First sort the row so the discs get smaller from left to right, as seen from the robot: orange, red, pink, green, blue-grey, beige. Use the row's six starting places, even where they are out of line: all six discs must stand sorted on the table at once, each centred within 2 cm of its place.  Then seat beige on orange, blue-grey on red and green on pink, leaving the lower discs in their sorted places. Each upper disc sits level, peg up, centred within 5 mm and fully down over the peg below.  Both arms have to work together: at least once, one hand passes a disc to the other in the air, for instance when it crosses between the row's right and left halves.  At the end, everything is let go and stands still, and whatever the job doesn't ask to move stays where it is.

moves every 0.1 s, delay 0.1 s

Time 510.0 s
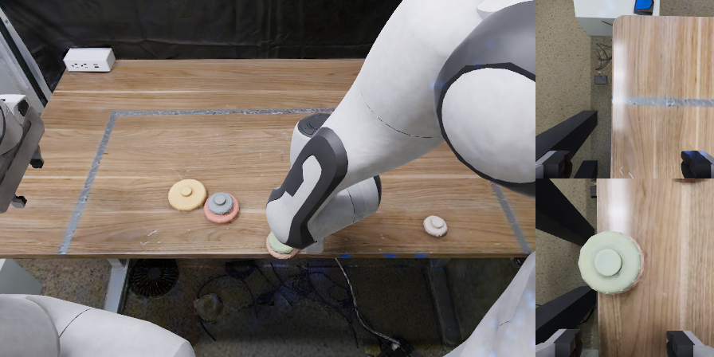C552 R527679359503600501501499600058e553535301 L392644359500600500499500600077e434529268

R546494500499498503500
R546493500499499503500
R546493500499499504500
R544493499499499504500
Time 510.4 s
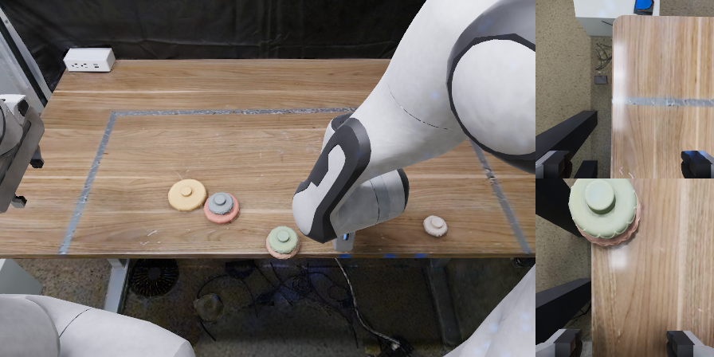C552 R541681361504600500500500600058e557535304 L392644359500600500499500600077e434529268

R545493499500500504500
R545493499500500504500
R542493499500500504500
R543494499500500504500
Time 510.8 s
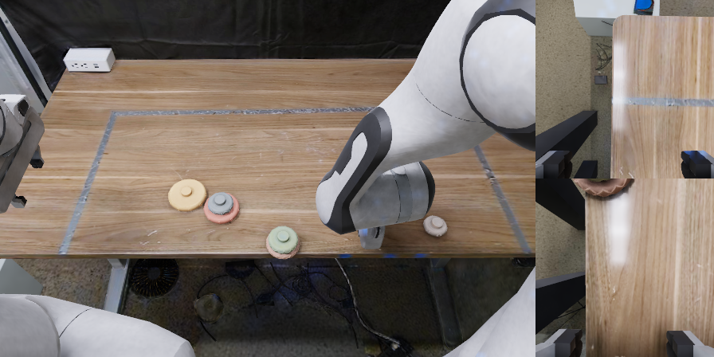C552 R555682362504600500500500600058e561535306 L392644359500600500499500600077e434529268

R544494500500500504500
R542495500500500504500
R542496500500500504500
R542497501501500504500
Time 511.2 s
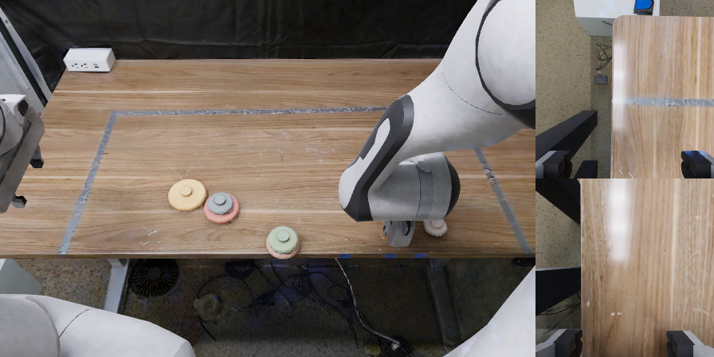C552 R568682363503600500500500600058e565535308 L392644359500600500499500600077e434529268

R540498501501499503500
R541499502
R541501502
R539502503
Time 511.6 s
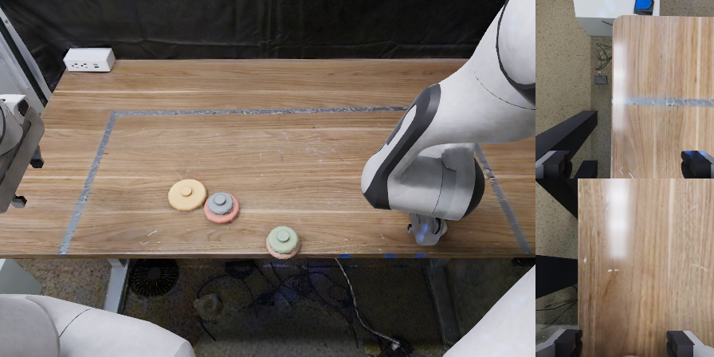C552 R583682364502600500499500600058e571535309 L392644359500600500499500600077e434529268

R528502504
R523503505
R519504505
R517504505
